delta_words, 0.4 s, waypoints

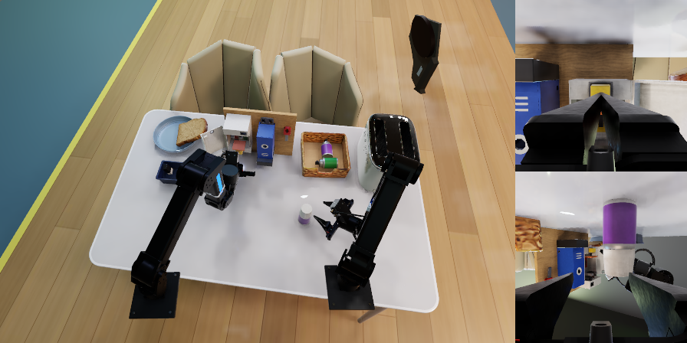R 205 1006 466, -76 30 58, -60 0 -80, 66. L -111 1018 696, 13 34 93, -99 0 14, 0. Camera 1101, -2 84 53, 100 3 0

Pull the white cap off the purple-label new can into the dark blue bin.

R left 16 down 43 near 17 ccw 6 tipleft 1 open 6 L right 0 tipaway 0
